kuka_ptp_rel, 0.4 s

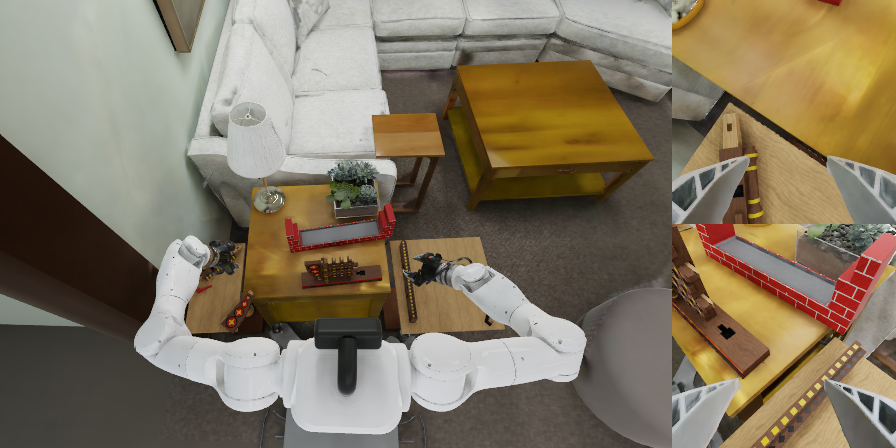R joints -35 -11 -3 -95 57 -1 23, 420 -265 152, 49 54 -68, 74 -67 0, 69. L joints 60 -25 -46 -65 -15 16 -53, 473 427 107, 34 -24 -91, -80 -59 -14, 57. Camera -98 8 1389, 50 1 -87, 0 -100 -1

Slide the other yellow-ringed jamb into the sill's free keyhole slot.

R: GRIP(69.4)
L: PTP_REL {A1 -2.28, A2 -4.39, A3 0.33, A4 7.58, A5 5.56, A6 1.81, A7 1.34}
L: GRIP(58.2)
